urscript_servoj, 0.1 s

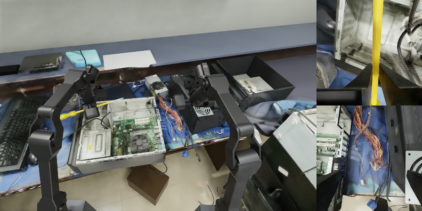R joints 13 110 113 -69 -9 0, 430 -186 213, 37 24 -90, 28 -95 -14, 86. L joints -6 121 119 -76 -12 58, 453 295 149, 22 19 -96, -86 -43 -28, 6. Camera -102 -41 786, 68 -1 -74, 2 -100 3
servoj([0.2199, 1.9118, 1.9734, -1.2050, -0.1615, -0.0063]) # right
rq_move(0) # right
servoj([-0.1112, 2.1172, 2.0830, -1.3351, -0.2096, 1.0058]) # left
rq_move(236) # left

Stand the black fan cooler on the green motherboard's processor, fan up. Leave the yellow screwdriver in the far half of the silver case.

servoj([0.0517, 2.0383, 2.1679, -1.3623, -0.2451, -0.1375]) # right
servoj([-0.2690, 2.1948, 2.1547, -1.2915, -0.3092, 1.0400]) # left
rq_move(255) # left
